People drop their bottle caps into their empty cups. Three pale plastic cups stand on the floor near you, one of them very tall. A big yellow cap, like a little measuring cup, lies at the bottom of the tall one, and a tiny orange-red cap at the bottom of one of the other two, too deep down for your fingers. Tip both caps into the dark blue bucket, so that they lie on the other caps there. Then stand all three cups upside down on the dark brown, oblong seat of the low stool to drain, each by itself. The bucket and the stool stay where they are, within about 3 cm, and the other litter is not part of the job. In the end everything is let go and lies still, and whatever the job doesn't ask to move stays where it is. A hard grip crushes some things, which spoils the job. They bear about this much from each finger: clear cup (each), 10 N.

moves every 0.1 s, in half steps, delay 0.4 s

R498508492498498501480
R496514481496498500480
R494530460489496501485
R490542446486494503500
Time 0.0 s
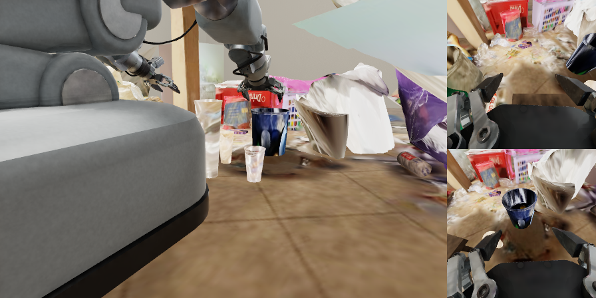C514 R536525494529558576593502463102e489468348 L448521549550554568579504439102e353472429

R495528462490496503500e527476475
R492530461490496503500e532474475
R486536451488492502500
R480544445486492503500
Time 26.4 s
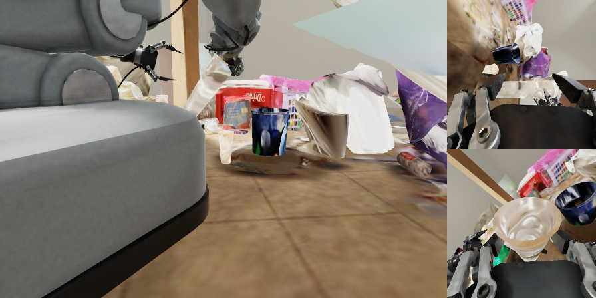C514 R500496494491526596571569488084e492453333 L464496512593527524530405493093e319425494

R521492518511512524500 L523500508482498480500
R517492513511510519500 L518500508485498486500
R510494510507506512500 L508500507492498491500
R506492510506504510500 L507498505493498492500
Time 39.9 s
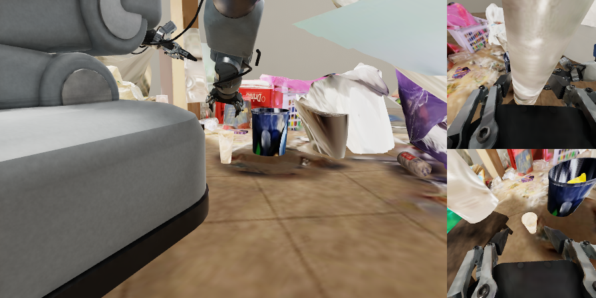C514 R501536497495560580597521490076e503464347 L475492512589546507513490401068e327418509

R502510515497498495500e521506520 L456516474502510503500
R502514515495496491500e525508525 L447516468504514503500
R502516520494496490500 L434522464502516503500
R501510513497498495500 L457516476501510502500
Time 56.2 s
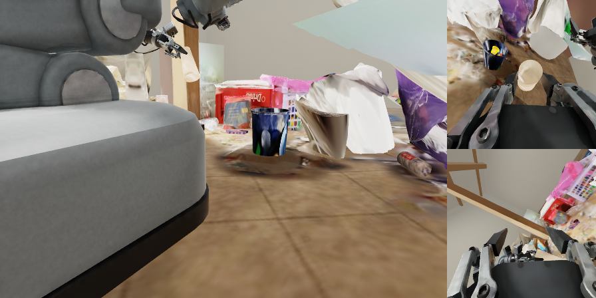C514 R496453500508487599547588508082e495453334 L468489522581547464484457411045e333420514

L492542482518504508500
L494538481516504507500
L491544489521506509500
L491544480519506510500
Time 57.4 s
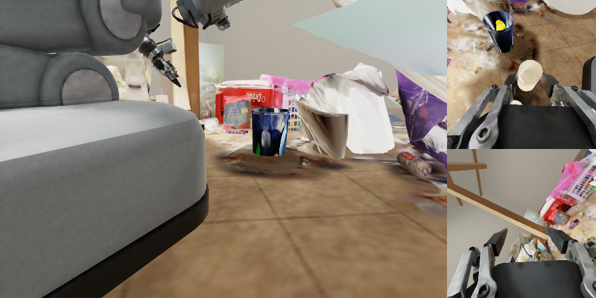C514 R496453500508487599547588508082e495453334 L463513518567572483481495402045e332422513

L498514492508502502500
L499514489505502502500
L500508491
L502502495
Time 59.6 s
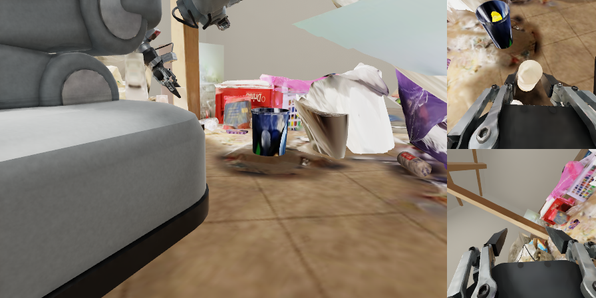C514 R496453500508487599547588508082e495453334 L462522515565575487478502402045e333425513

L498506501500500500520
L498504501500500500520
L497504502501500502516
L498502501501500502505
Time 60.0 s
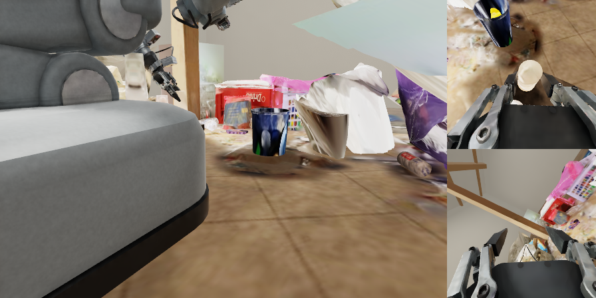C514 R496453500508487599547588508082e495453334 L462525515565575487479502402045e334427513

hold
hold
hold
hold
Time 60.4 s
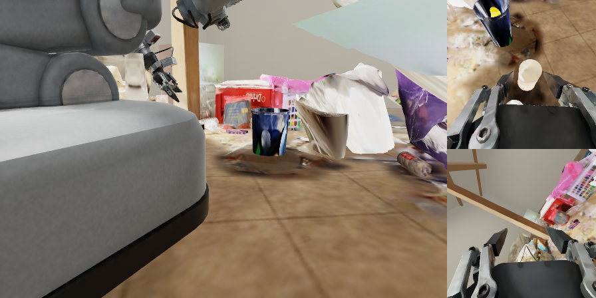C514 R496453500508487599547588508082e495453334 L462526516565575487478502402063e334427513

hold
L495494503
L490488503
L480474505
L475460505
L470444508
L469434506
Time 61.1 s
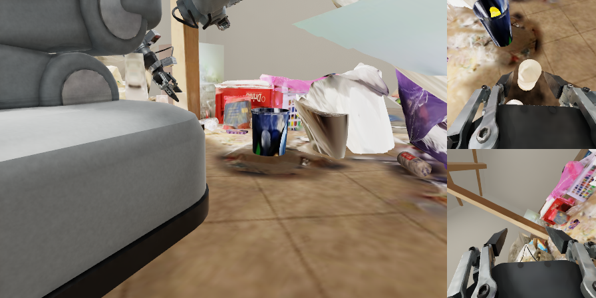C514 R496453500508487599547588508082e495453334 L461525516565575488479502402064e334426513

L472422507
L477418504
L483422503
L485430502
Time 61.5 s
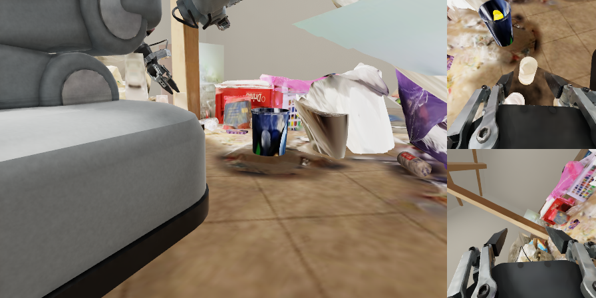C514 R496453500508487599547588508082e495453334 L456517517565575488479502402064e329419511

L489450501
L494466501
L497484499
L500492500
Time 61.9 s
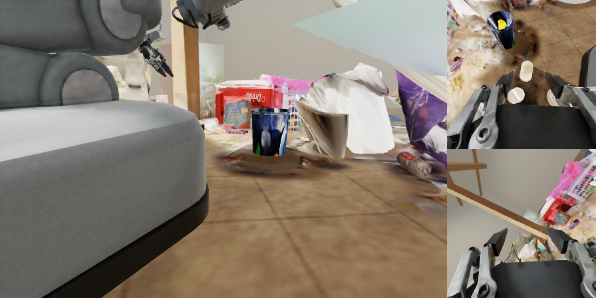C514 R496453500508487599547588508082e495453334 L451502518565575488479502402064e323409507

hold
hold
hold
hold
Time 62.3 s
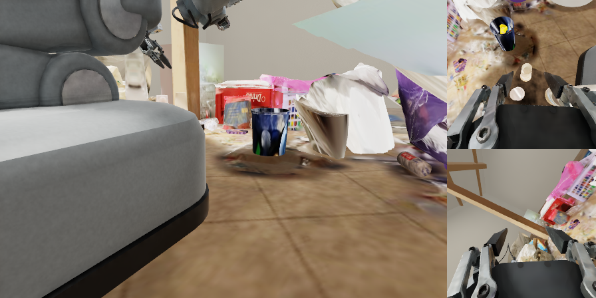C514 R496453500508487599547588508082e495453334 L450497519565575488479503402064e321406505

hold
hold
hold
hold
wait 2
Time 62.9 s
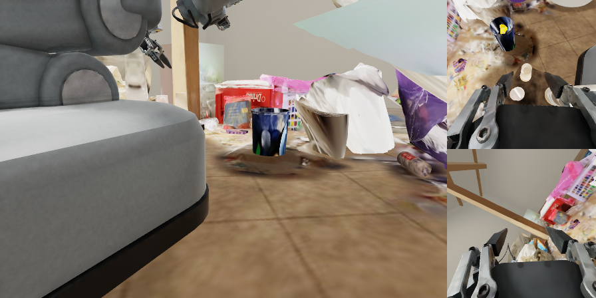C514 R496453500508487599547588508082e495453334 L450497518565575487479502402064e321406505

hold
hold
hold
hold
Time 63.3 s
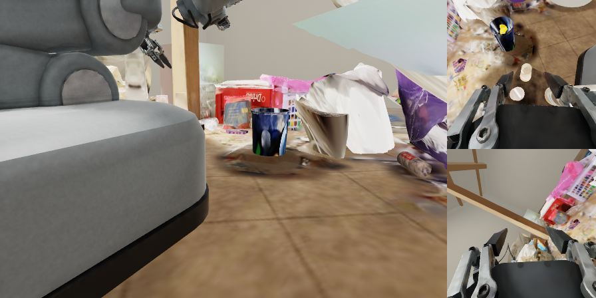C514 R496453500508487599547588508082e495453334 L450497518565575487478502402064e321406505

hold
hold
hold
hold
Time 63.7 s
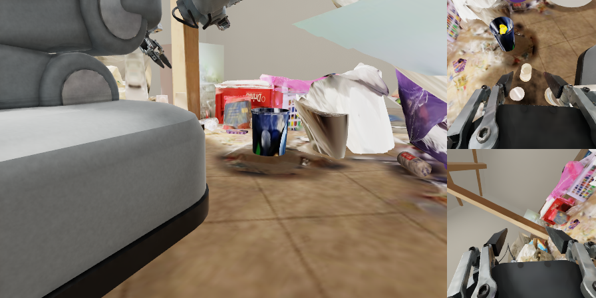C514 R496453500508487599547588508082e495453334 L450497518565575487478502402064e321406505

done
